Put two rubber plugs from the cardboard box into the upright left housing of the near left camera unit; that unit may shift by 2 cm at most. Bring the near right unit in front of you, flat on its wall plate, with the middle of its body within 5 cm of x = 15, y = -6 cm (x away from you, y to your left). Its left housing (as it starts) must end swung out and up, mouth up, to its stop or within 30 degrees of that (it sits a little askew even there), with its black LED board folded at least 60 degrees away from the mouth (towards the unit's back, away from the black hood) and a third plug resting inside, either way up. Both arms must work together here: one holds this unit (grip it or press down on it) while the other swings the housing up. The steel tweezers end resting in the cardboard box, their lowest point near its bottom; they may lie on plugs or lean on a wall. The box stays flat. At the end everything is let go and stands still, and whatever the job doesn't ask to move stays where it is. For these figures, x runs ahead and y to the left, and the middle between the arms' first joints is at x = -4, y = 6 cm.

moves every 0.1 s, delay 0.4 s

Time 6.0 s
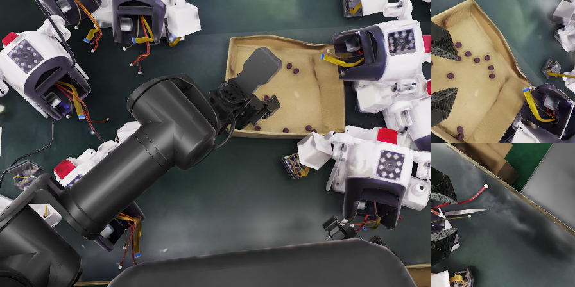C580 R561716243515597520436494577036e608619174 L527721319545579542568500427042e441645239

R499509499502497496500 Le493496507
R498507500502497497500 Le493495508
R498505499501498498500 L498500502
R499505500501498497500
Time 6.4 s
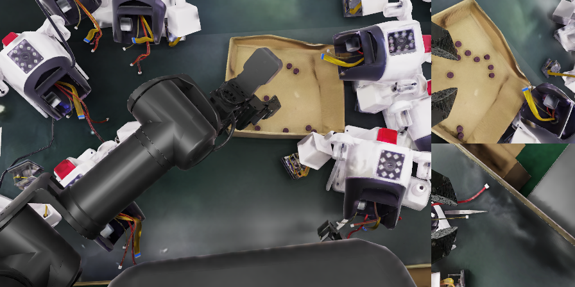C580 R561720242522595525431497573032e604622173 L528721319545579542568499427042e440645240

R500505500501498497500
R499506499501498497500
R499505499
R499503499 Le495497505
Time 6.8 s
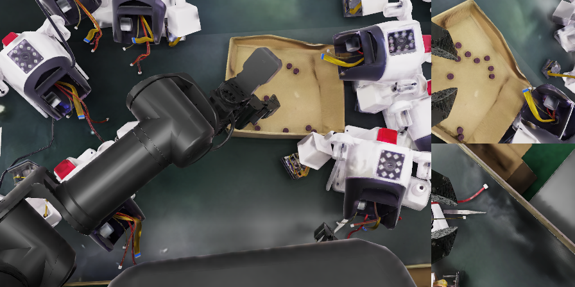C580 R561722242525593528429498570032e602624173 L527721319545579542568500427042e439644241

Le495497505
hold
hold
hold
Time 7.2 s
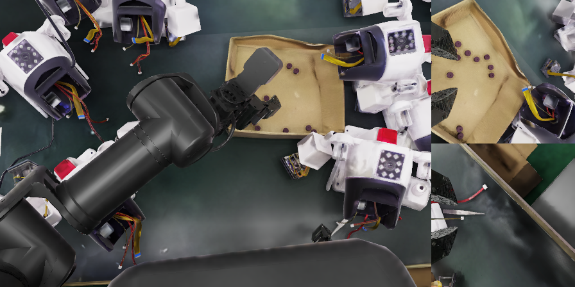C580 R561724241527592529427500569032e600625172 L528721319545579541568499427042e439644242

hold
hold
hold
hold
R501502501 L500502500
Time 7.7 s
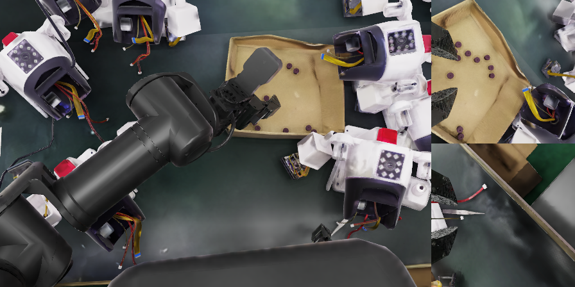C580 R561724241527592529427500568032e600625172 L527721319545579542568500427042e438643243

R501504501 L501504500
R501504501 L501504500
R501504501 L502504500
R502504501 L503504500
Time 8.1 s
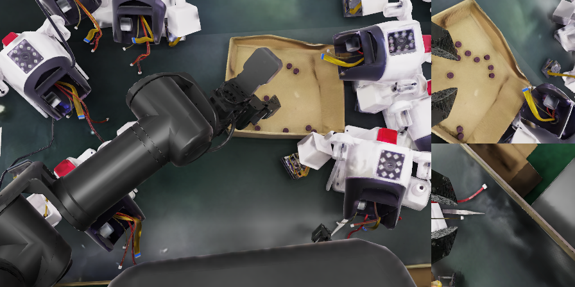C580 R561724241527592529427500568032e600625172 L527721319545579542568500427042e438643243

R502505501500501500500 L503505499
R502505500 L503503499e498497505
R502505500500501500495 L503504499500501499495e498497506
R502505501500501500495 L500505502501501500495
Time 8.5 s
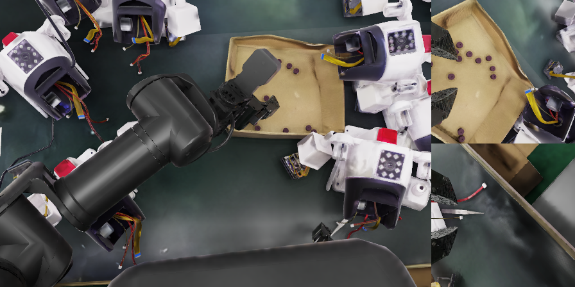C580 R561726242527592530427500568032e600626173 L527723319545579542569500427042e438643243

R502505501 L499506500
R501504501 L501504499
R501504500 L503504499
R501505501500501500500 L504505499
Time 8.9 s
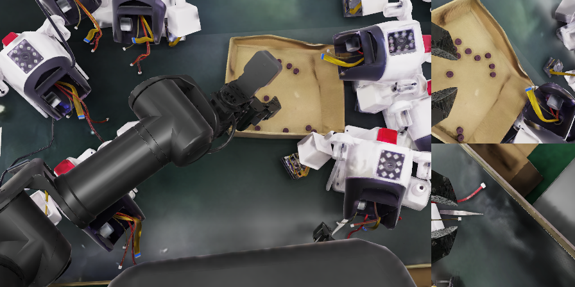C580 R562728242528591530428500569030e599626173 L528725319546579542568499427040e438642244

R502506501 L504505499
R502505501 L503504499e500497505
R502504501 L503504499500500500495e500497506
R502504501500501500500 L500505501500500500495
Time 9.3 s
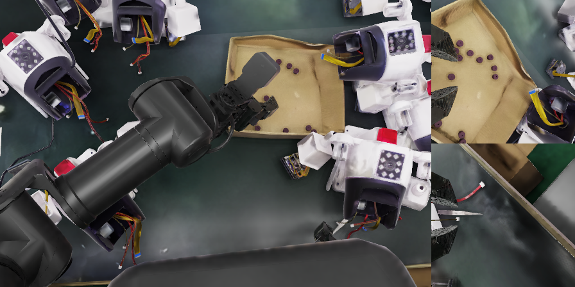C580 R563730243528591530428500569028e599627173 L528727319545579542568500427037e439642244

R502505501 L500506500
R501505500 L502505500
R501505500500501500500 L503504499
R501505501 L503504499
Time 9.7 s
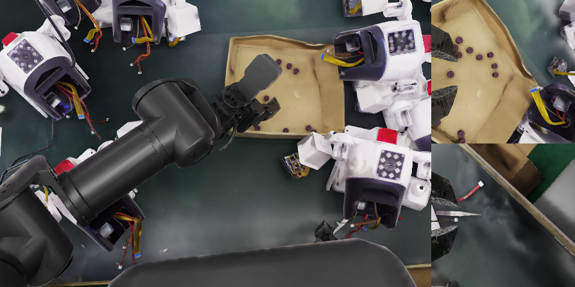C580 R564732243529591530429500570028e598628174 L528729319545579542568499427034e439642245

R502505501499502500500 L503505499
R502504501 L504504499
R502504501 L504504499e502497505
R502505500 L503505499e501497506
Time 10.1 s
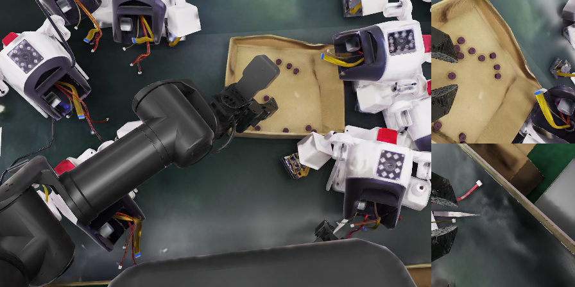C580 R564733244529591529429500571028e597628174 L528731319545579542568499427033e440642246

R502506500 L501505501
R501505500 L501504500
R501504501 L503503499500501500494
R501505501500501500500 L504504499500501500494
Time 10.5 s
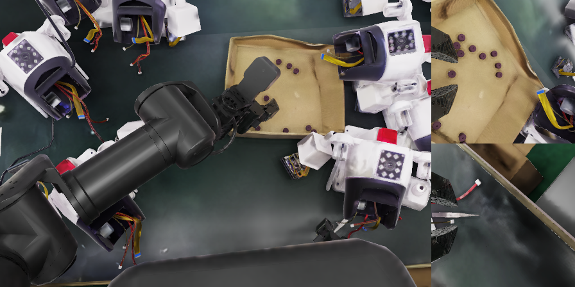C580 R565735244529591529430500572028e596629174 L529733319546579541568499427033e441642246

R502506501 L503505500
R501505500 L503504500
R501504501 L503504500
R501504501 L503504500
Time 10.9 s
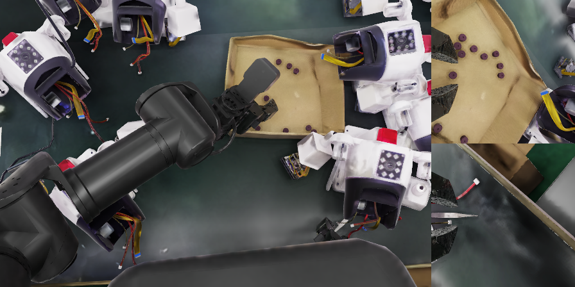C580 R566737245530591528430500572028e596630175 L529735319545579541568499427030e442641247

R501504501 L503504499
R501503501 L503504499
R500502500 L503504499
R500502500 L503505498e502497505
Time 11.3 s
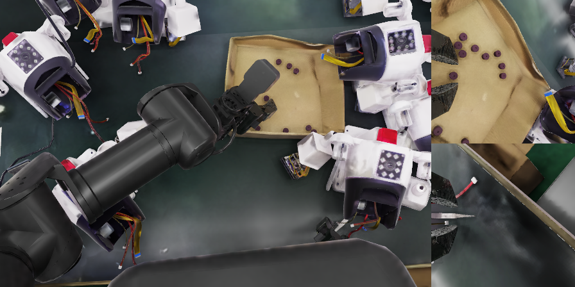C580 R566739245530591528431500572028e595631175 L529737320545579541568499427028e443641247

R500502499 L503505498e501497505
R499502499 L500502501
R499503499 L501500501
R499503499 L503499500
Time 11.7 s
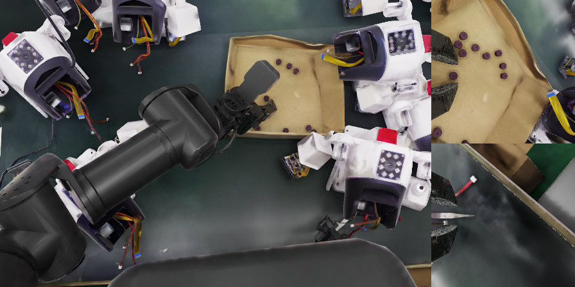C580 R567740246530591528431500572028e595631176 L529739320546579541568499427028e444641247

R500503499 L503499499
R499502500 L503499499
R499502500 L503499499
R499503499 L503499499
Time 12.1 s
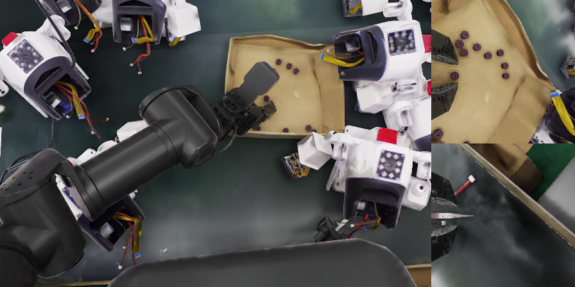C580 R567740245530591528431500572028e594631176 L529740320545579541568499427028e444640248

R499503498 L502499499
R499503499
R500500500 L500500500
L500500500
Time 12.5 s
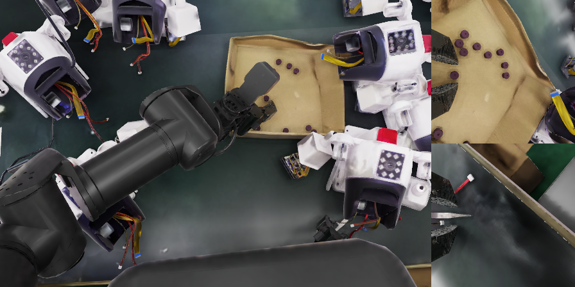C580 R567741246530591529431500572028e594632176 L529740320545579541568499427028e445640248

R500499499
hold
R500500499500500500472 L500502500
R500500499500500500472 L500505500
R500499498500500500480 L500504500
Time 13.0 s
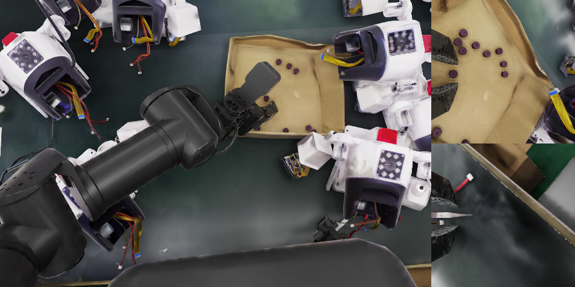C580 R567741246530591529431500572028e594632176 L530740319546579541568499427028e445640248

R500499499500500500494 L499502500500500500480
R500499499500500500494 L500500500500500500480
R500499499500500500494 L500501500500500500485
L499501500500500500495
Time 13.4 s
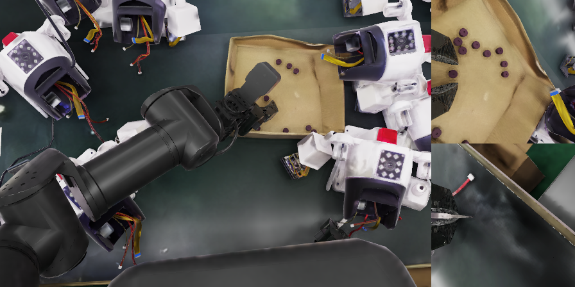C580 R567741246530591529431500572006e594632176 L530740320546579541568499427028e445640248

hold
hold
hold
L499500500500500500505
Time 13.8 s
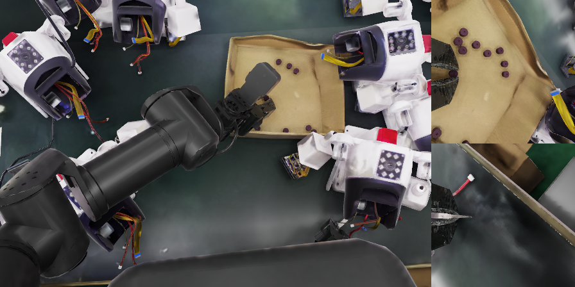C580 R567741246530591529431500573006e594631176 L530741320546579541568499427011e445640248

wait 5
L500494500
L500488500
L498480499
L496474499500501500500
R497495498 L491474497500503501500
R494489495 L488474496501504501500
R482483496497500503494 L483479494501504502500
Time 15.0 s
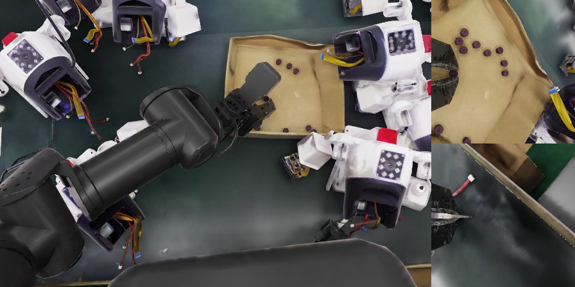C580 R567740246530591529431500572006e594631176 L530738319546579541568499426011e443640248

R473480499494499505494 L482483492500504502500
R476483504496499505494 L486487494500503501500
R476483507497499505494 L485487492500503501500
R473481506496499505494 L482486489499504502500
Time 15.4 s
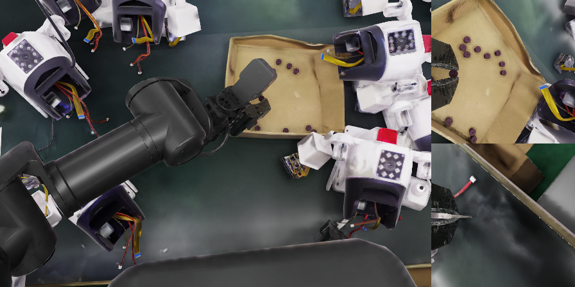C580 R565737244530591528431500573006e595631175 L525729316546580539565500424011e434639249

R473480509497499505494 L482487491500505502500
R473480512497499504494 L483486492500505502500
R473478515498499504494 L481487489500505503500
R471476519499499504494 L480485489500505502500
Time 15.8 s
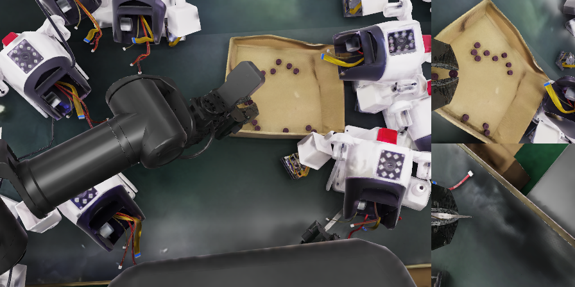C580 R555730244524595521430501572006e595631176 L518724312546581536561501421011e425636249

R473476520499499503494 L479485488499505502500
R473476522 L477485488499505503500
R474475523500500502494 L478484488500505503500
R475477525 L478484487500506502500
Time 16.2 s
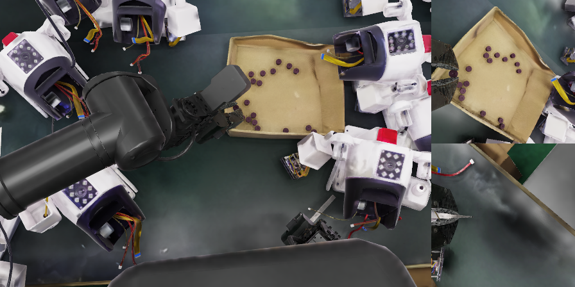C580 R545722248519597517429501571006e592635180 L510719308545583532555502417011e416632248

R475478529501499502494 L477484486499506502500
R474479530501498502494 L475484488500506503500e479487492
R483486520 L485489493500504502500e488493493
R489493523 L484488491500503502500
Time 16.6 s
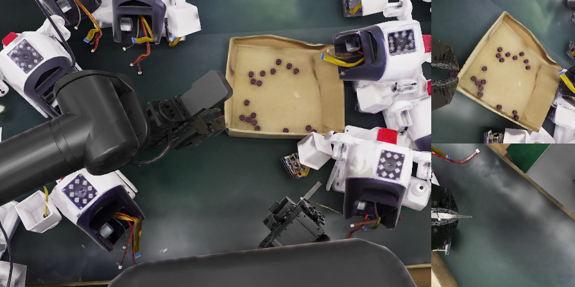C580 R537713255518597515429502570006e586640185 L501713302545585528549503413011e407627247

R491497528501500500494 L478484486499505503500
R491496536502501499494 L472481486500506503500
R495502535502501499494 L473481486500506503500
R498507534503501499494e497505530 L472482485499507503500
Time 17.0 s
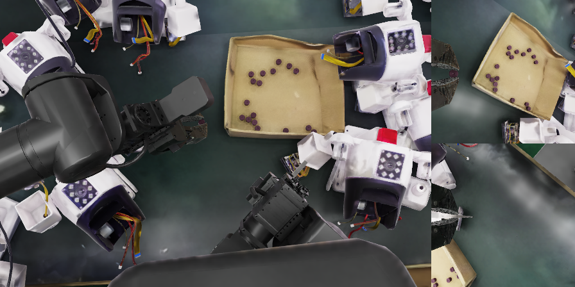C580 R529706265516598515428501569006e579646195 L492708297544587523542503409011e399621244

R501509532503501498494e501503530 L473482486500507503500
R504511532503500497494 L473482487500506503500
R505513532503500498494 L474482485499506503500
R505513527502501498494 L476483488500505503500
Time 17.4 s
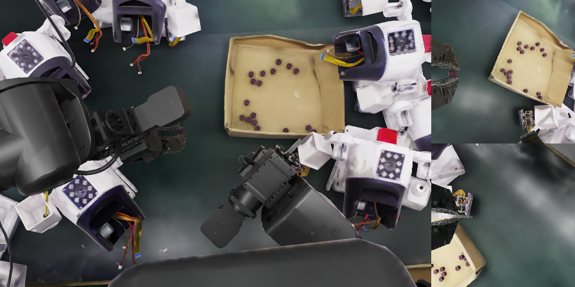C580 R527707276518597517429501570006e575649203 L482702291542589519535503406011e391614241

R506514527502501498494 L475483487500506503500
R507517530503501498494e501499526 L474483485500507503500
R506513524502501498494e504498524 L480487490500504502500
R508513525502501497494 L480487489500504502500
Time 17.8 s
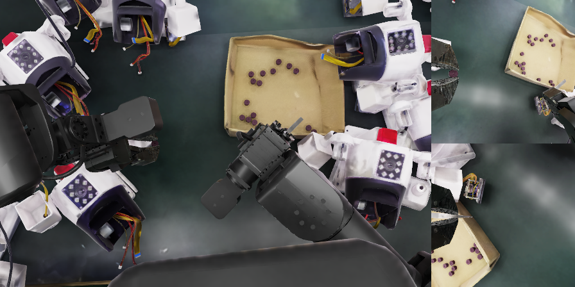C580 R529711288521596521429500571006e575649212 L471695285539591514526503404011e384604236

R508516528503501498494 L476484486500506503500
R506511521 L481489490500504502500
R505511519502501498494e499497518 L482489490500504502500
R504516523e498497522 L476487485499506503500
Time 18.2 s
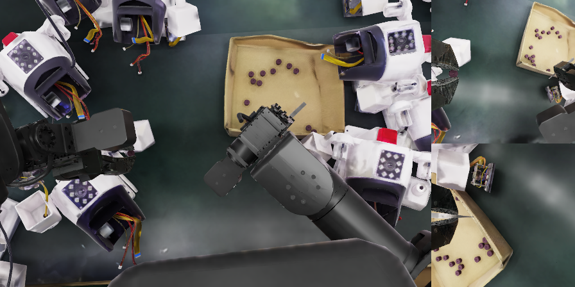C580 R532717297524594523430501572006e575649220 L462689280537592510519503402011e378596229

R505512517501500498494 L482490490500504502500
R505511516502501498494 L481493489500504502500
R502516517 L475492485499506502500
R503513513e498497516 L478493487499504502500
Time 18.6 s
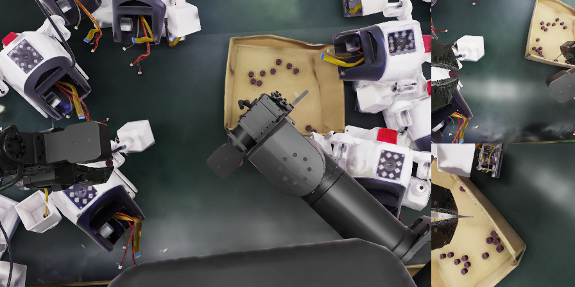C580 R535723306527593525431500573006e574649225 L453684275534594507511503401011e375589222

R501518508501500499494e498497514 L477497486499504503500
R501526507 L474498483499506503500
R501524501 L469501481498505503500
R499514501 L471503483498504503500
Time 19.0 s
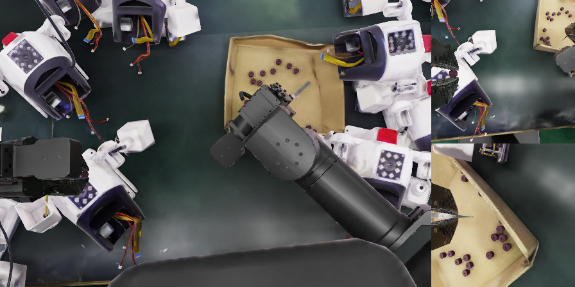C580 R537729312529592527432500573006e572648230 L444681270532595504504503400011e373581212

R498507501 L480503488499503502500e502483490
R498503501e502497508 L484503491499503501500e501485495
R498501501e504497509 L484504491499503502500
R501499503 L485504492
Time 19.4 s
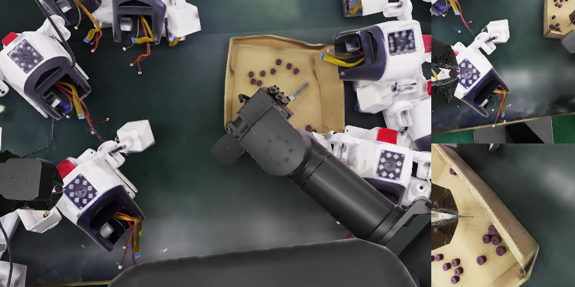C580 R538737313530591528432500573006e570647234 L433680264528596500495502400011e373575204

R501500502 L489503494500502501500
L490503495
L494502496
R500500501500501501518 L495501497500500501500
